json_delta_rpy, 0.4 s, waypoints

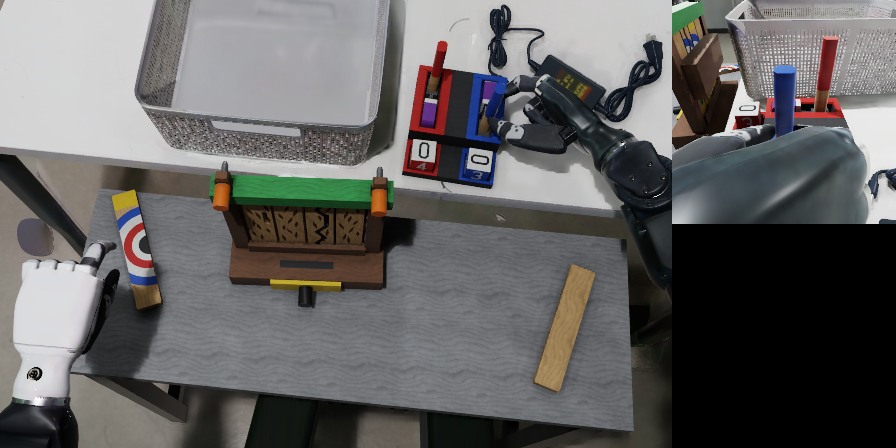R 620 -103 69, 8 97 -24, 100 -9 0, 14, tips -29 90 166, -31 131 175, -32 98 117, -51 101 113, -69 103 108. L 390 322 79, 74 -11 -66, 67 2 74, 27, tips -12 97 168, -14 143 178, 0 104 118, 20 108 119, 38 109 119. Camera 150 50 875, 36 3 -93, 8 -100 0

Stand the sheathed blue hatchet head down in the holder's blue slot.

{"right": {"position": {"x": -0.6, "y": 1.0, "z": -1.6}, "rotation": {"roll": -0.6, "pitch": -0.3, "yaw": 0.0}, "grip": 0.34, "thumb": {"thumb_x": -0.1, "thumb_y": -3.0, "thumb_z": 1.0}, "index": {"index_x": -0.2, "index_y": 3.7, "index_z": 1.1}}, "left": {"position": {"x": 4.9, "y": -20.6, "z": -9.9}, "rotation": {"roll": 5.1, "pitch": -0.7, "yaw": -4.1}, "grip": 0.34}}
